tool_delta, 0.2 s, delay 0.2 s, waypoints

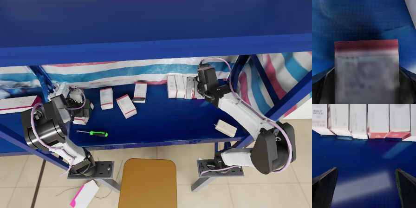R 209 682 532, -2 65 76, 100 -1 3, 87. L -421 829 525, 13 60 79, 99 0 -16, 72. Camera 848, -1 83 56, 100 1 0

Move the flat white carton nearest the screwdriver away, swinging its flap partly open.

R501500499499501500501 L526479544509501490489
